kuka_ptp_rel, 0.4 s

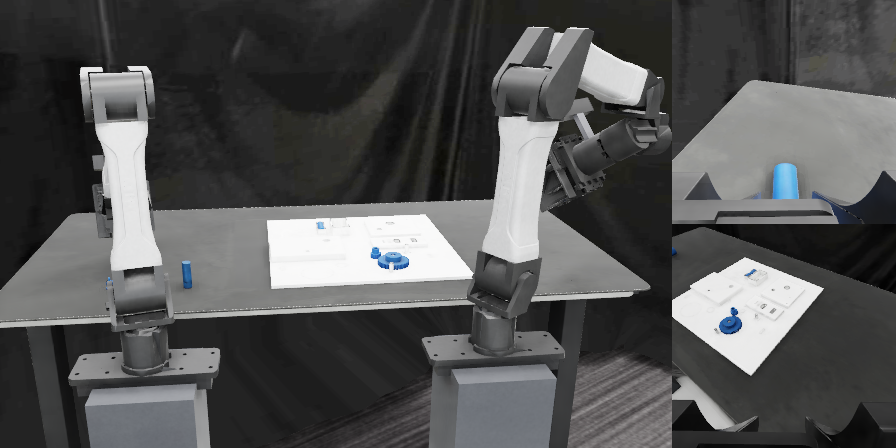R joints -59 95 77 -78 -54 -97, 239 -431 157, 67 46 -58, 57 -82 1, 48. L joints 14 102 39 43 -1 -1, 441 360 62, 91 24 -34, 26 -97 0, 53. Camera -843 66 496, 94 -9 -32, -10 -100 0

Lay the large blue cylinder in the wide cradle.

R: GRIP(48.2)
L: PTP_REL {A1 0.25, A2 -0.04, A3 -0.10, A4 0.03, A5 0.01, A6 0.02}
L: GRIP(52.7)
